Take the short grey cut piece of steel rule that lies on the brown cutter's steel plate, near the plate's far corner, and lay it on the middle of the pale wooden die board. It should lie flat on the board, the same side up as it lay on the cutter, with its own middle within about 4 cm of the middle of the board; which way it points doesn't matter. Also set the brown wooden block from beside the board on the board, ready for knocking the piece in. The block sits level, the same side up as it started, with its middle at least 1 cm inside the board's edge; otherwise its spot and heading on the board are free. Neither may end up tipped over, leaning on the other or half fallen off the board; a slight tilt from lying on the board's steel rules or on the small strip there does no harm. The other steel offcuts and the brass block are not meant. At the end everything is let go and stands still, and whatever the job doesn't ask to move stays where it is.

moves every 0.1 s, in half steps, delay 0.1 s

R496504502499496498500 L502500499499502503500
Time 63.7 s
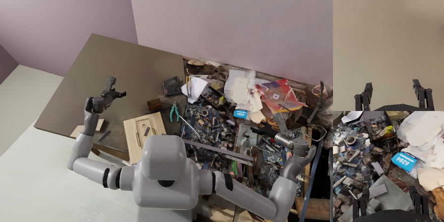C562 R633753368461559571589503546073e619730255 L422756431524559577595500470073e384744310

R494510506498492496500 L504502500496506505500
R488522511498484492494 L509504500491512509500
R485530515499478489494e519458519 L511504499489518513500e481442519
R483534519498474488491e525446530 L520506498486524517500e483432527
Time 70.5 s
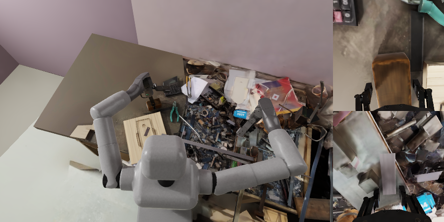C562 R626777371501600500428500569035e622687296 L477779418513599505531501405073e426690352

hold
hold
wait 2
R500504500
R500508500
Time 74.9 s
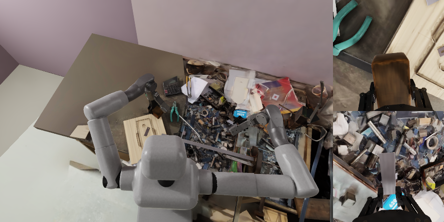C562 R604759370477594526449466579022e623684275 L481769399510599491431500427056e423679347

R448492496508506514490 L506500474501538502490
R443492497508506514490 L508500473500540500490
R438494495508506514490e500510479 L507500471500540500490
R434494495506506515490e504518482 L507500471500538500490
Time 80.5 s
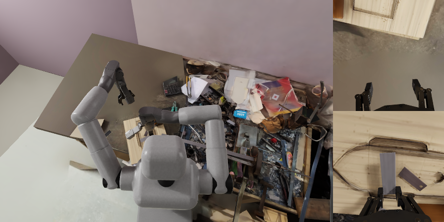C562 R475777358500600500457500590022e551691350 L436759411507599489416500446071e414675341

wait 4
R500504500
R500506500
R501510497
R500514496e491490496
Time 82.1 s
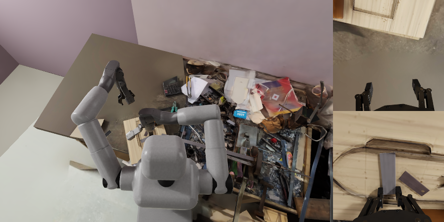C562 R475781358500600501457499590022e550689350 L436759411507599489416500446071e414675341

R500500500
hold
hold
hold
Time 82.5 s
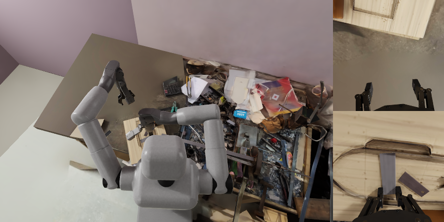C562 R474781358500600501456499590022e549688350 L436759411507599489416500446071e414675341

R500500500500500500514
R500500500500500500510
R500500500500500500508
hold
hold
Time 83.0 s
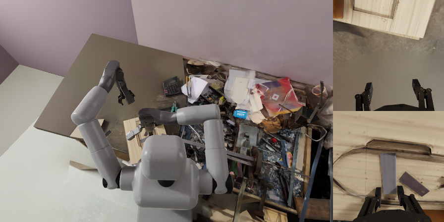C562 R474781358500600501456499590030e549688349 L436759411507599489416500446071e414675341

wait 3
R500496500
R500490500
R503476501
R503462501499502503500
R514452504500502509510
R526448506501504511510
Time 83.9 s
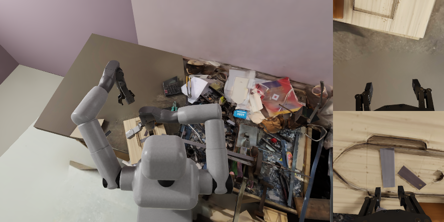C562 R475776359499600500457499590033e552685349 L436759411507599489416500446071e414675341

R542444511501506515521
R552444512502508520516
R553448514503508521522
R549452510503506519514e592484468
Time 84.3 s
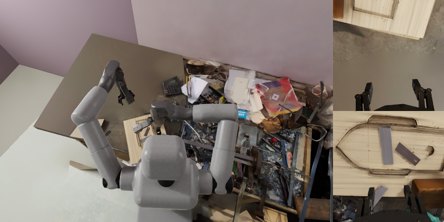C562 R485765361487599502462494592057e568682346 L436759411507599489416500446071e414675341

R533464507502506512512e560482472
R524478507502504508506
R512492500
R504496498
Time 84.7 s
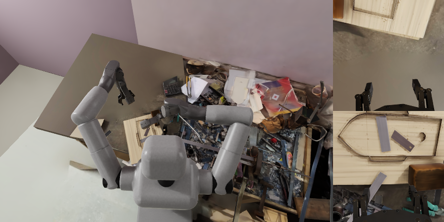C562 R491759363479598503466490593071e580680342 L436759411507599489416500446071e414675341

hold
hold
hold
hold
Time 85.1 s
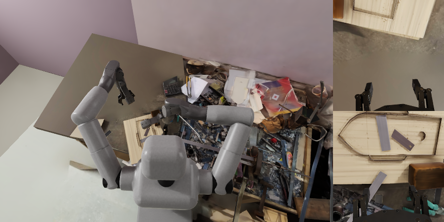C562 R491759363479598503466490593071e581680342 L436759411507599489416500446071e414675341

hold
hold
hold
hold
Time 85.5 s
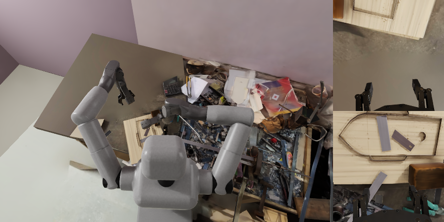C562 R491759362479598503466489593071e581680342 L436759411507599489416500446071e414675341

hold
hold
hold
hold
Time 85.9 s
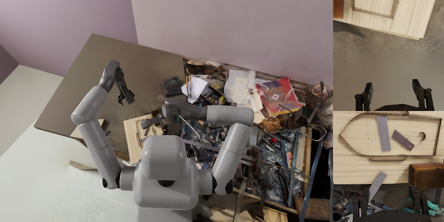C562 R491759362479598503466489593071e581680342 L436759411507599489416500446071e414675341

done
